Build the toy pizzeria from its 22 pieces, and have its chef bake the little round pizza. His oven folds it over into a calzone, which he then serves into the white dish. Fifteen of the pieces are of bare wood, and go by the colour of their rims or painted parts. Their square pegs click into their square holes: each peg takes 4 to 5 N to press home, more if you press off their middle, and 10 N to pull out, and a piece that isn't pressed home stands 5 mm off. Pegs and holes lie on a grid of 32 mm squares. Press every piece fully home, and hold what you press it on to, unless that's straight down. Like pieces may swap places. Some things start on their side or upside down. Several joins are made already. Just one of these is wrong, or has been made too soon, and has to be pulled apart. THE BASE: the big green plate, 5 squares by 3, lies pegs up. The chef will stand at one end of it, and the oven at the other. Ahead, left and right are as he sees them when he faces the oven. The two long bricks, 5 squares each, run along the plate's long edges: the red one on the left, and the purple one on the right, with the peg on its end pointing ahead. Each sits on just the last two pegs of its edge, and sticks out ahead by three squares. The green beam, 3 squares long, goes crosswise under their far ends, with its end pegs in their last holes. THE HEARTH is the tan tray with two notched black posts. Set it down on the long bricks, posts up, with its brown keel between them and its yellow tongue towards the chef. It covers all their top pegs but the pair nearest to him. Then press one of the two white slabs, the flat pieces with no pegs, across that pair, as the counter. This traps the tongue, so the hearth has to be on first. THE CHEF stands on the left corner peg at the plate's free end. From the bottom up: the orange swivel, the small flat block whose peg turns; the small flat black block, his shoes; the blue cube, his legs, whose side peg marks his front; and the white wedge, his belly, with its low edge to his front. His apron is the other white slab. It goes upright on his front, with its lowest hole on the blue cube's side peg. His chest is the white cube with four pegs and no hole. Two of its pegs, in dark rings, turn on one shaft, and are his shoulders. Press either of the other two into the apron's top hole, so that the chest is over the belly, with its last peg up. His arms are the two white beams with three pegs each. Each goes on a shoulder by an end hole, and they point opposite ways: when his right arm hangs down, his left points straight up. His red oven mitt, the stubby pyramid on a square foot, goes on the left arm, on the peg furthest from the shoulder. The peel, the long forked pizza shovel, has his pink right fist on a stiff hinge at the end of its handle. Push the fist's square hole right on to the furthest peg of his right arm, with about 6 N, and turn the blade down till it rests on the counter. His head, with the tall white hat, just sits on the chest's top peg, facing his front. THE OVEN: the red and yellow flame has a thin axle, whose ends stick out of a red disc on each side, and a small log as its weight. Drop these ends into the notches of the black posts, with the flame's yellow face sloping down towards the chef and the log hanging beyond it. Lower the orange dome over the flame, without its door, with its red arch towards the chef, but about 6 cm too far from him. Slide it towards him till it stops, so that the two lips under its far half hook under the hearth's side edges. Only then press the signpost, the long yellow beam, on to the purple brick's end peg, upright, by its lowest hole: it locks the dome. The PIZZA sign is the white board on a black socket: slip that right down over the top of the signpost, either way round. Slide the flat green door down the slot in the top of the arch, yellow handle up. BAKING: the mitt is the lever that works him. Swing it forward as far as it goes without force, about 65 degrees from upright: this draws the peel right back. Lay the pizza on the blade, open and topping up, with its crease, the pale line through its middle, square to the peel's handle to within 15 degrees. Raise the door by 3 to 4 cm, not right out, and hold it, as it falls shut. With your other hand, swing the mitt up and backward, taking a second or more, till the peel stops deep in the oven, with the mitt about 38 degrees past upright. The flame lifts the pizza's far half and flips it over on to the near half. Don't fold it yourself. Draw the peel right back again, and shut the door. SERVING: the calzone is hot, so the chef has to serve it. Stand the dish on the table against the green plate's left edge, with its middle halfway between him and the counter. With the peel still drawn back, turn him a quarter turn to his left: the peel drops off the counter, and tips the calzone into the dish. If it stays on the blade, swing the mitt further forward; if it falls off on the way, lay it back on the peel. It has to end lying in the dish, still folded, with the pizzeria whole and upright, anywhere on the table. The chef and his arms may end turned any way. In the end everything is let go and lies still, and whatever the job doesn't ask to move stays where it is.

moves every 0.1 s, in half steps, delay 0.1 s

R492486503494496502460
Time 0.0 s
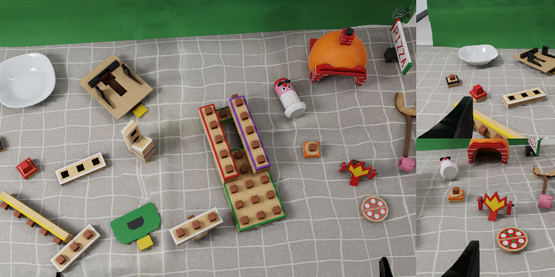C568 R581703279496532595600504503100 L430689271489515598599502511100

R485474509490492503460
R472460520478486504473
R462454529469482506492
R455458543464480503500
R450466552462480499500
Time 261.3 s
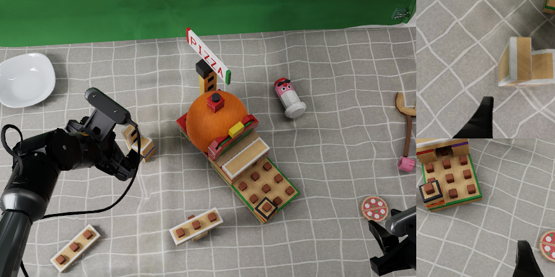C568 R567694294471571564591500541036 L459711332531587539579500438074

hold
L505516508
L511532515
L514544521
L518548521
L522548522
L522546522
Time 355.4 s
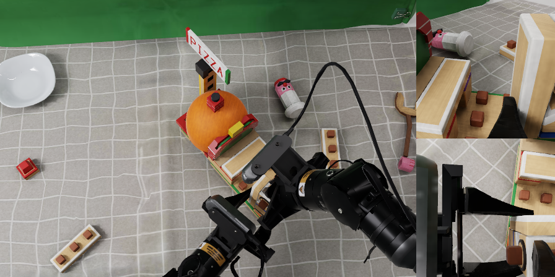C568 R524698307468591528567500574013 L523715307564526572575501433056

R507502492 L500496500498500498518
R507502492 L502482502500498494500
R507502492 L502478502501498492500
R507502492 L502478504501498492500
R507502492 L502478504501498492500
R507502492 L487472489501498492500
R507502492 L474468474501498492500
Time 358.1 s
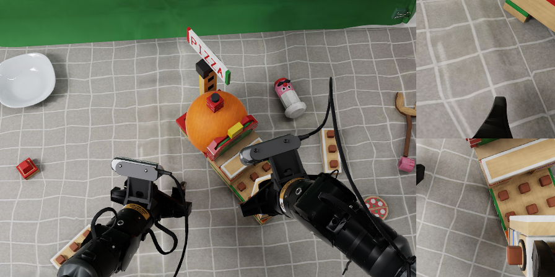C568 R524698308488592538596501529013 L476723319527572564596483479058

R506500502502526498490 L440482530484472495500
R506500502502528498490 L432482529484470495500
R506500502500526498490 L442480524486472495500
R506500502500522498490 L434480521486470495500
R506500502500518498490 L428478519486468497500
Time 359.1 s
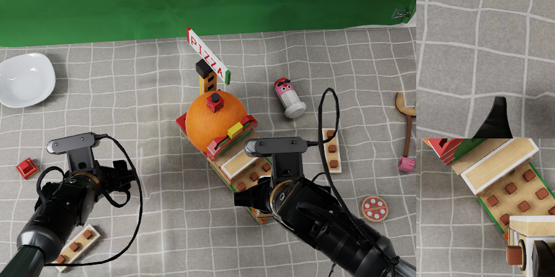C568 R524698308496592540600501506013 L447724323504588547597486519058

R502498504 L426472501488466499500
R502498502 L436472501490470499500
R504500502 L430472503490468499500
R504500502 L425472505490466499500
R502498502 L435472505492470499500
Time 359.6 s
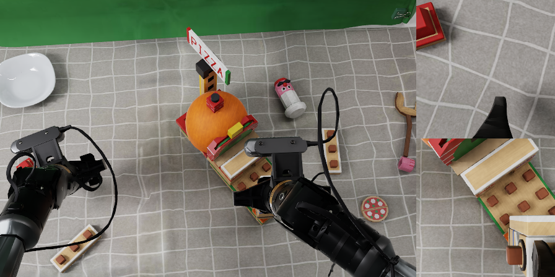C568 R524698308496592540600501506013 L433722322494593535592492538058

R504500502 L431474507492468499500
R504500502 L425474507492466501500
R504498502 L437474507494468502500
R504500502 L443478516496472500500
R504500502 L452484525498476500500
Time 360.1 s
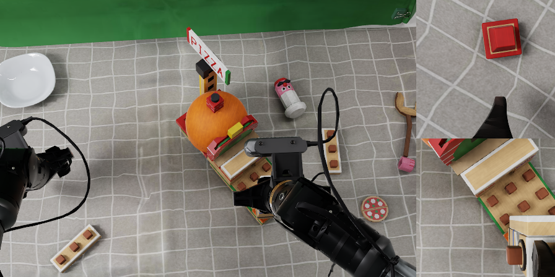C568 R524698308496592540600501506013 L419721321486596524584499554058

R504500502 L458486527500480500500
R504500502 L464484525500482500500
R504500502 L470482522502484500500
R504500502 L481480519504486500500
R504500502 L489486515506490498500
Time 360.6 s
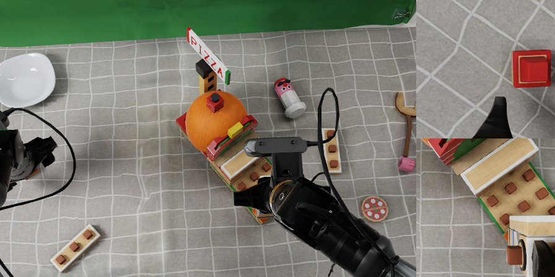C568 R524698308496592540600501506013 L412723325484597518579502561058

R504500502 L493488516506490498500
R504500502 L493492518508492499500
R504500502 L493492518508492499500
R502500502 L493492520510492501500
R504500504 L492488522510492501500
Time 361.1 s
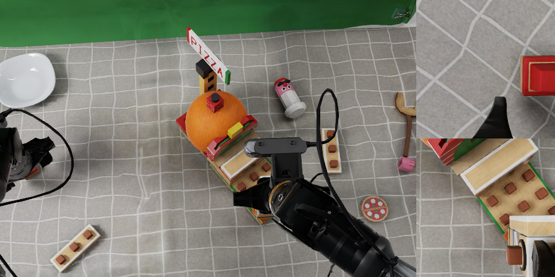C568 R524698308497592540600501505013 L411726325484598515578503562058

R504500504 L494482522512494501500
R504500504 L496478522512494499500
R504500502 L498474522512494499500
R504500502 L499474520512494499500
R504500502 L499474520512494499500
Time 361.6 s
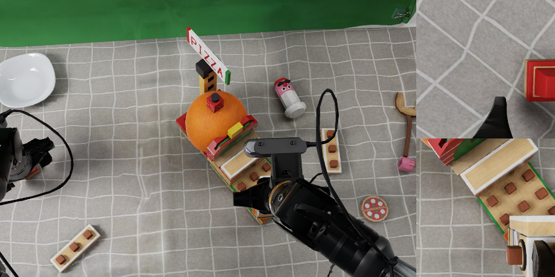C568 R524698308497592540600501505013 L410727325483598515578504562058

R504500502 L499476518512494499500
R504500502 L501476520512494499500
L501476520512494499500
L501476518512494499500
L501476518512494499500
L501476520512494499500
L501476520512494499500
L501476518512494499500
L498482530516494499500
L495488538520492499500
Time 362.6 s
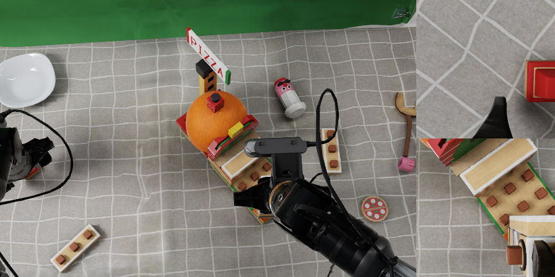C568 R525698308497591540600500506013 L410727325483597515578504563058

L495490540522490498500
L494492534518490497500
L494494526514492499500
L496498522512494499500
L499496520510494499500
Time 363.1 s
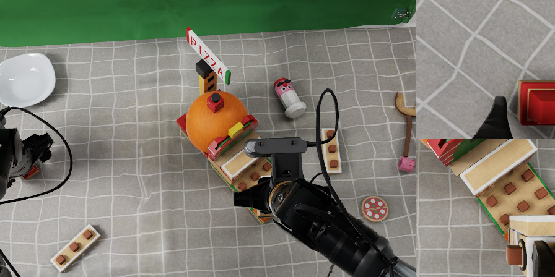C568 R525698308498591540600500506013 L409730329483597520577500564058

L497496518510494499500
L497492518510494499500
L497488518510494499500
L499484516510494499500
L499480516510494499500
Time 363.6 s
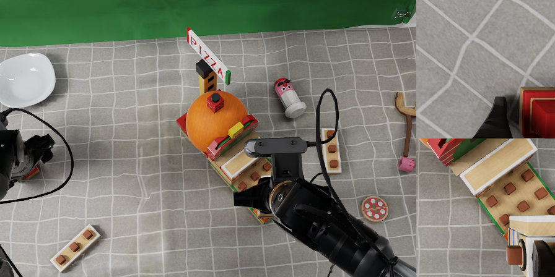C568 R525698308498591540600500506013 L409732329483597519577500564058

L499478516512494499500
L499478516512494499500
L499478516510494499500
L499478516510494499500
L501478514510494499500
L501478516510494499500
L499478516510494499500
L499478514510494499500
L501478516510494499500
L501478516510494499500
L501478516510494499460
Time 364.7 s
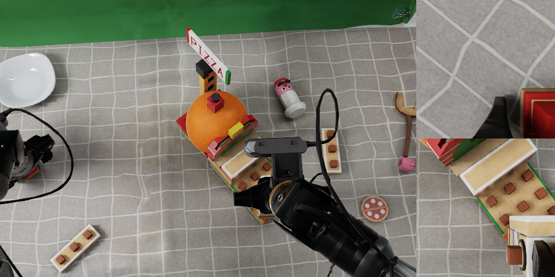C568 R525698308498591540600500506013 L409733329483597520577500564058

L501478516510494499460
L501478516510494499475
L501480514510494499488
L499480514508496501488
L499482510506498500488
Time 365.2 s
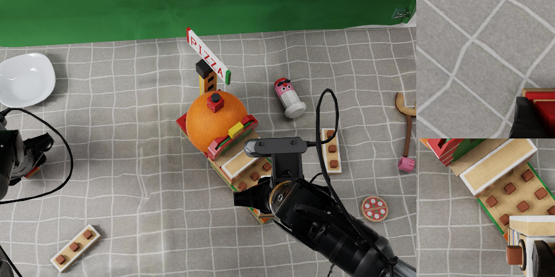C568 R525698308498591540600500506013 L409732330483596521575499566030

L499478508
L500472506
L500456504
L500446500
L500456498
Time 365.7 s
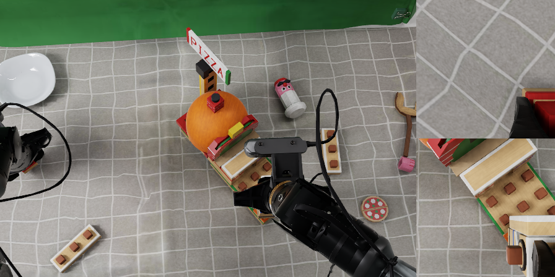C568 R525698308498591540600500506013 L408727332483596524575497566030

L502474496
L502488496
L504492496
L504490496
L504490496
L502492496
L502492496
L502490496
L502492496
L502492498
L504490498
L504490496
R500500500500500500519 L504492496
R500500500500500500519 L502492498
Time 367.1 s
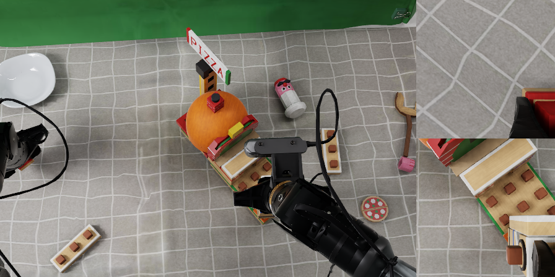C568 R525698308498591540600500506015 L408725332482596523575498566030

R498498500500500500514 L502490498
R500500500 L502490496
R500500502 L504492498
L504492498
L502492498
R498488496 L502490498
R499476490 L502492498
R501468486 L502492496
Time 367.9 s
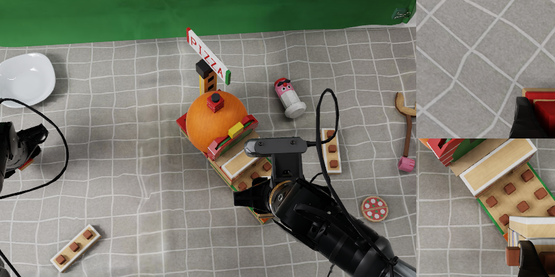C568 R525697308498591541600500505031 L408725332482596523575498566030

R501462482 L502490498
R501472486 L504492498
R499484490 L504492498
R498494494 L504490498
R498496496 L502492496
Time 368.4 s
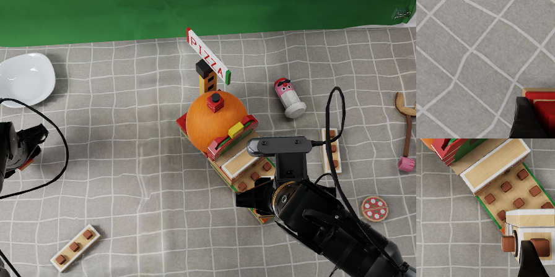C568 R525693306498591541600500505031 L408725332482596523575498566030

R498496496 L502492496
R498496496 L502492498
R498496496 L504492498
R498496496 L504492498
R498496496 L504492496
R498496496 L502492496
R498498498 L502492498
L502492498
L504490498
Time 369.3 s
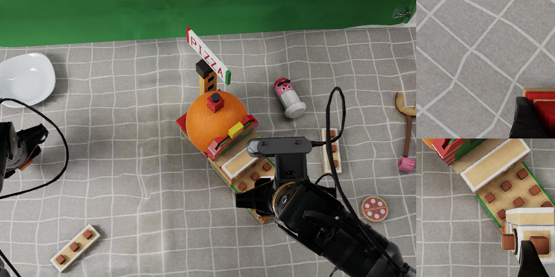C568 R525692306498591541600500505031 L408725332482596523575498566030

L504490498
R516500497496494502500 L507490488498508500490
R534498497494490504500 L509488481496516500490
R561500492494482506500 L514486467494526500490
R575502489495478508500 L519488455490534499490
R557504492497482508500 L517492463492528497490
R555502488501480510500 L517492459492532497490
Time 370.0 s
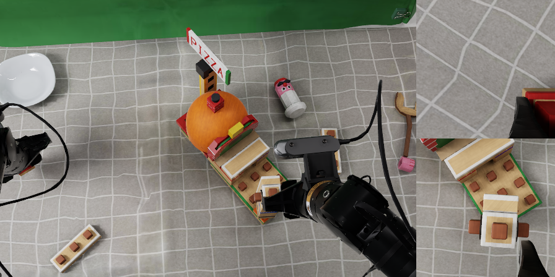C568 R537691304491593537599504515031 L410723327486596523585500553031

R561500484503478512500 L520490451490536499490
R570500481509476515500 L524490444490544499490
R568498479515476515500 L526490442490546499490
R564498479523480514500 L528492442490548497490
R560496478527482512500 L528492442492548497490
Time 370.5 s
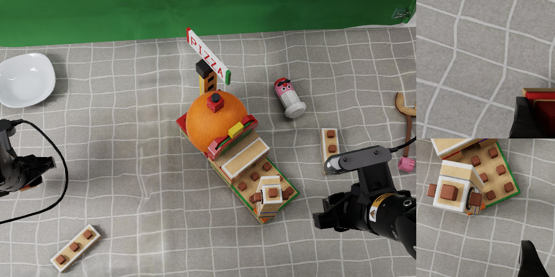C568 R551690299476589540595512530031 L414721318492597521596502526031

R557498482531484508500 L528492440492548497490
R553502484536486505500 L530492440494546498490
R551510488538492501500 L530494440494546498490
R551516490538496497500 L532496442494548496490
R542526495531500494500 L532498442496548496490
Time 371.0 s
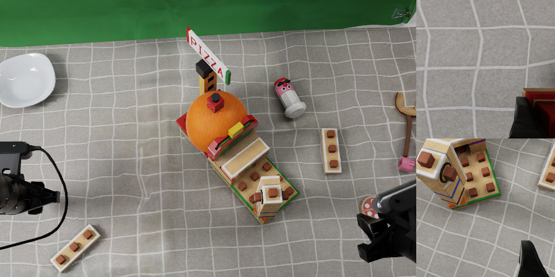C568 R563691294469576557591506541031 L418719307499598520600502493031

R534532498525502494500 L534498440496548496490
R520522503514504497500 L534498440498548496490
R512510505508502499500 L534498442500548496490
R506502506 L534500442500548494490
R506502504 L536500442500548494490
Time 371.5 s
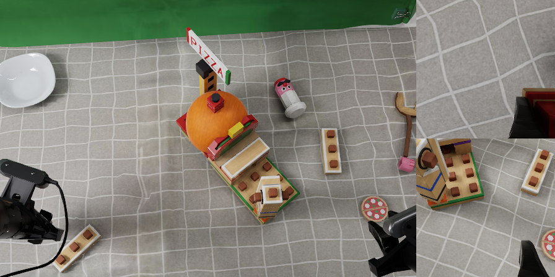C568 R566694293471571564591500542031 L423719297507598520592501461031

R504504504 L536500442502548494490
R504504504 L536502444502546496490
R504504502 L527502460502532496490
R504504502 L525504466500526496490
R504504502 L524506468500524494490
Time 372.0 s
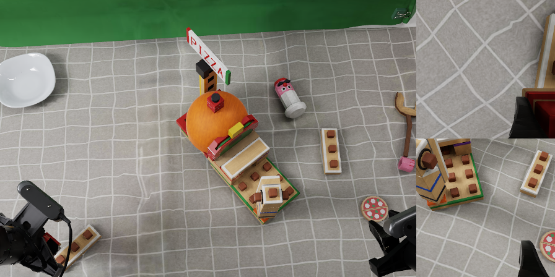C568 R567694293471571564591499542031 L428719288513597520578502437031

R504506502 L524506470500522494490
R504506504 L518510477500516496490
R504506504 L513514485500508496490
R504504504 L509518491
R504504504 L506518494
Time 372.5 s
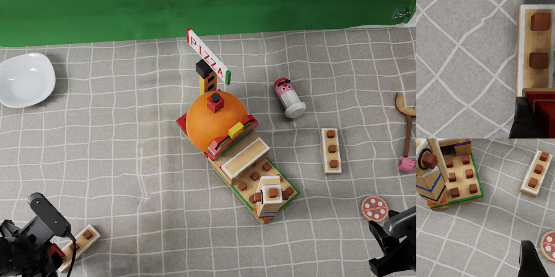C568 R567694293471571564591499542031 L430721285516597518571501430031

R504504504 L506518498
R504504504 L506518498
R504504504 L506514496
R504504502 L506510496
R502504502 L506508496
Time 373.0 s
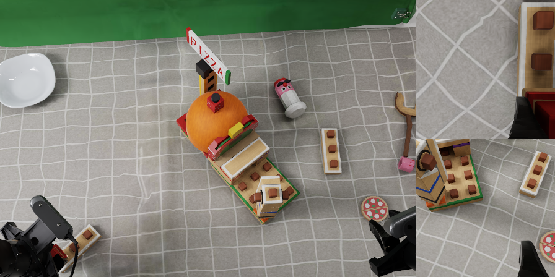C568 R567694293471571565591499541031 L430723285516597520571502429031

L506506496
L506506496
L506506496
L506506496
L506506496
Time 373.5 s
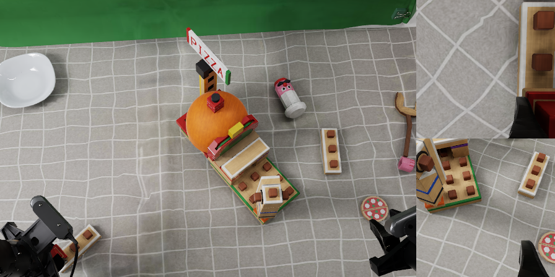C568 R567694294471570565591499541031 L430724285517597520571502429031

L504504496
L502502496
L502502498
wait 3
L500502500
L500506500
L500508500
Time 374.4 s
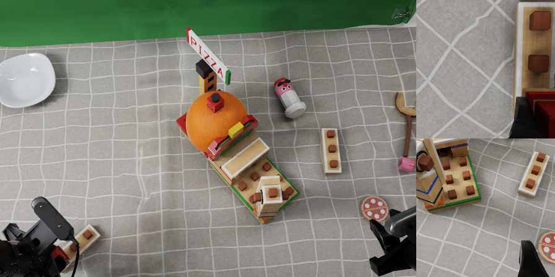C568 R567694294471570565591499541031 L431724284518597519571501430031

L500510502
L500510502
L500508500
L500506498
L502506496498500500490
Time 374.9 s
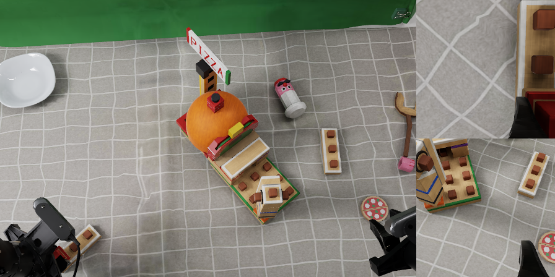C568 R567694294471570565591499541031 L431726284518597519571501430031

L502504494496500500490
L503504492
L500504494
L500502494
L500498498
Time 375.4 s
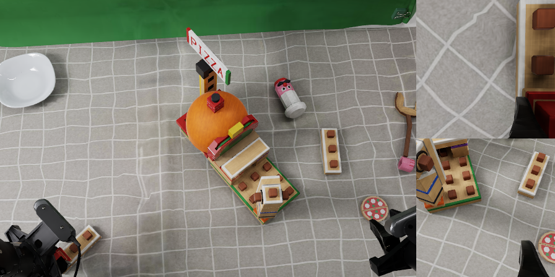C568 R567694294471570565591499541031 L431727284518597518571500430031

L500496502
hold
L498496502
L498496502
L498494502
L498494502
L498496502
L498494502
L498494502
L498494502
L498494502
L498494502
L498496502
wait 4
L500502498502500500490
L500506500
L500508500
L500510500
L502516498500502498490
L502522496
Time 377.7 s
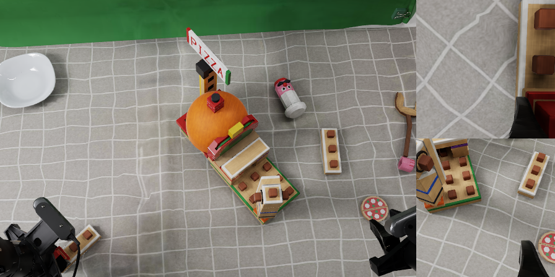C568 R567694294471570565591499541031 L431727284518597518571500429031

L502520494
L503518492498500498490
L503518490
L505518488496500500490
L505520488
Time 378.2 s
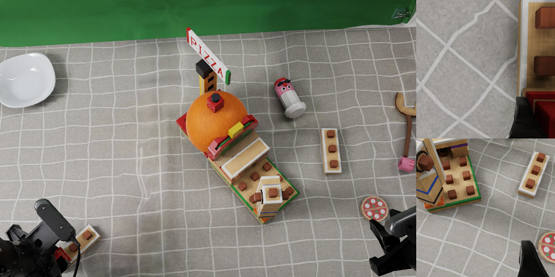C568 R567694294471570565591499541031 L431728284518597518570500429031

L503520486494500498490
L503520486494500498490
L503518486
L505516486
L505516486
L505510492498500500490
L502506496500500500490
L502504500
L500502502504500500490
L500500502
L500498502
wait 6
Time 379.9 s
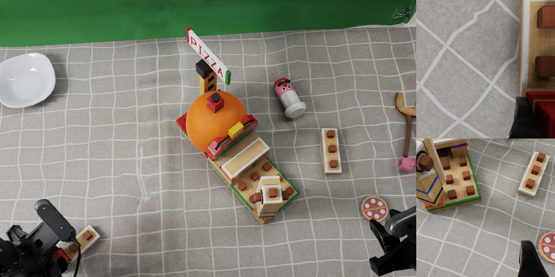C568 R567694294471570565591499541031 L431729284518597518570500429031

hold
hold
hold
hold
L500500500500498500514
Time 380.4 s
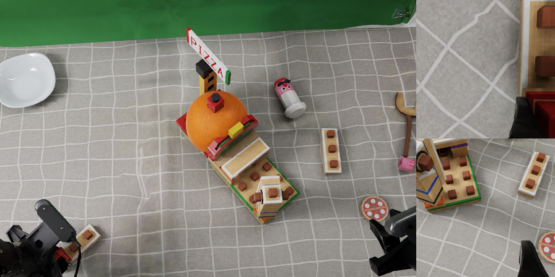C568 R567694294471570565591499541031 L431728284518596519570500429031

L500502500500500500514
L500502500500500500510
hold
hold
hold
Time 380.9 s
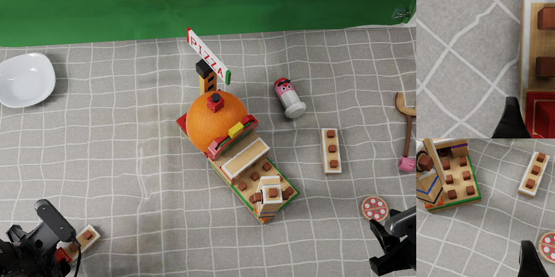C568 R567694294471570565591499541031 L431728284518596519570501429044

L496482494
L493462491
L493438489500500498500
L495426490500500494500
L508438499507502484500
L522456508516504475500
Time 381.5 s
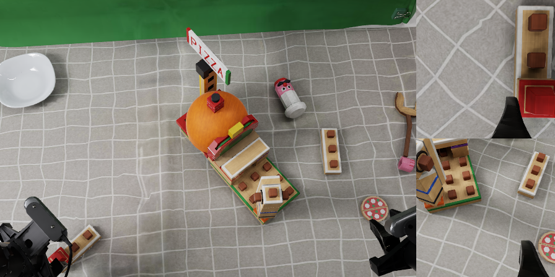C568 R567694294471570565591499541031 L430718284521595523571501430044

L527484518522504474514
L523504520522502478514
L517514517517500483507
L509518515511500491500
L505518512
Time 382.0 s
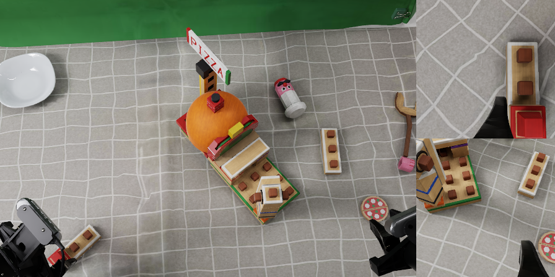C568 R567694294471570565591499541031 L434717287534588534570500429058

L505520508
L506520506
L508520507
L508518505
L508512503
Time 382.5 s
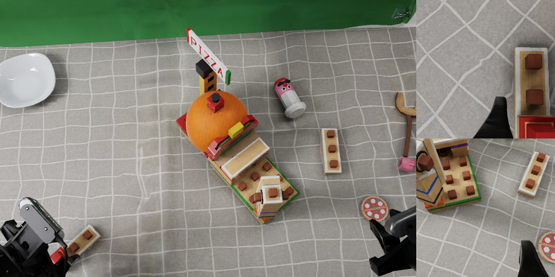C568 R567694294471570565591499541031 L435721289535587536571501430058

L506508500
L506504498
L504504498
L504504498
L504504498
L504504498
L504504498
L504504498
hold
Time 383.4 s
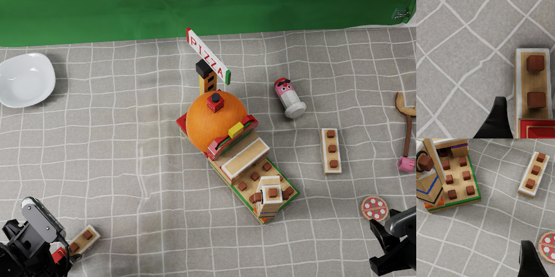C568 R567694294471570565591499541031 L435722289535587536571501429058

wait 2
L508514505
L513528511
L515534515
L513532515
L509524513
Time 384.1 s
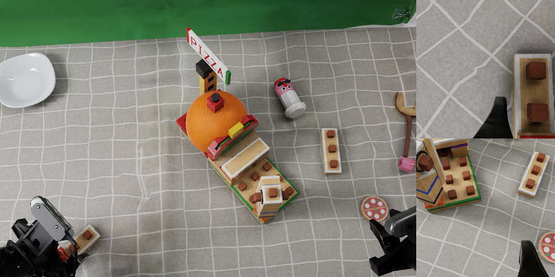C568 R567694294471570565591499541031 L437727291535587535571500429058

L507520509
L507518509
L508516507
L508516507
L506514506
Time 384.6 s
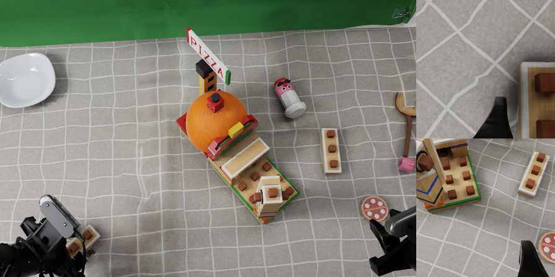C568 R567694294471570565591499541031 L439731292535587535571500429058

L504512506
L504510504
L504506502
L502504500
hold
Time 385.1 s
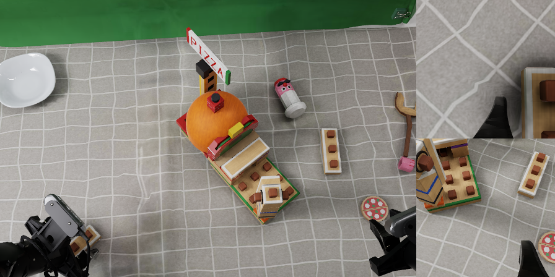C568 R567694294471570565591499541031 L440732293535587535571500429058

hold
hold
L500500500500500500460
L500500500500500500460
L500500500500500500475
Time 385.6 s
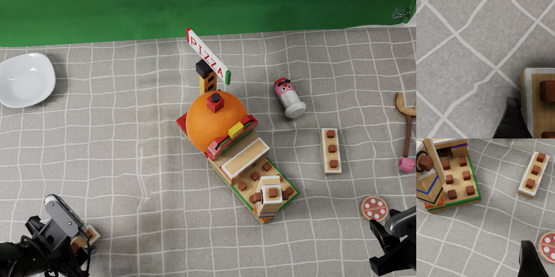C568 R567694294471570565591499541031 L440733293535587535571500429037

L500500500500500500488
L500500500500500500488
L500500500500500500488
L500492500
L500484500
L500468500
L502452500
L502458502
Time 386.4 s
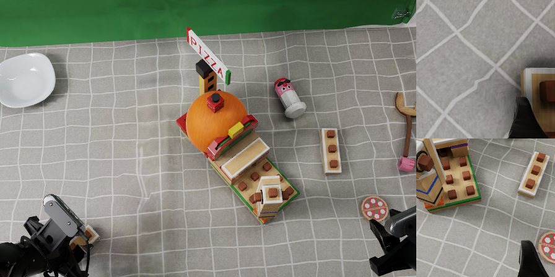C568 R567694294471570565591499541031 L439731293534587535571500430031

L502472502
L502484502
L502488502
L502488502
L502488502
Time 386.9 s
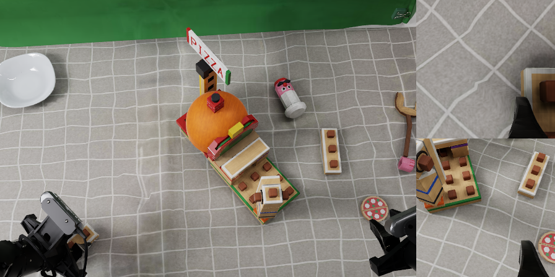C568 R567694294471570565591499541031 L440728293535587535571500430031

L502488502
L502488502
L502488502
L502490502
L500494502
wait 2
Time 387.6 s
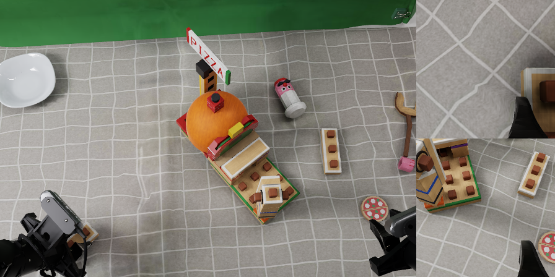C568 R567694294471570565591499541031 L440727293535587535571500429031

hold
R500496502496506506540 L508496505498494494490
R498492506491510511540 L516492507495490490490
R495484510485516519527 L529486512487480483490
R493478514478520522508 L539482517482472477490
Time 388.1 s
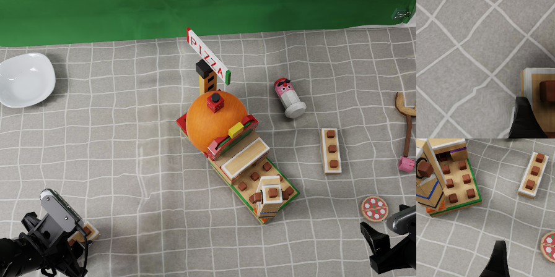C568 R567692294471570565593505536072 L442725294537586535574496432031

R493478516472526526500 L545482517476468472490
R495480516470528526500 L547484513474468472490
R497482514470528524500 L547486511472468472490
R497484512470528524500 L549486510470468474490
R497484512470530522500 L550486508468468474490
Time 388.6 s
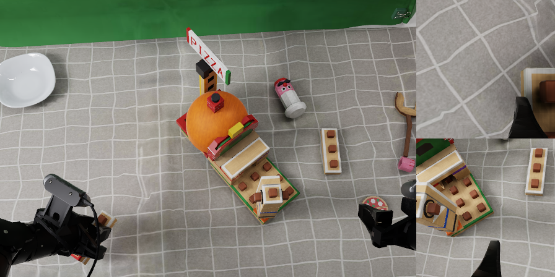C568 R566688298469575558595527516073 L450721297544584531583474450031

R497486512468530522500 L550484506468468476490
R501486514468532520500 L550484504468468478490
R501488514469532518500 L550484504466468477490
R503488512471532516500 L550486502465470479490
R503488512471534516500 L550486502463470479490
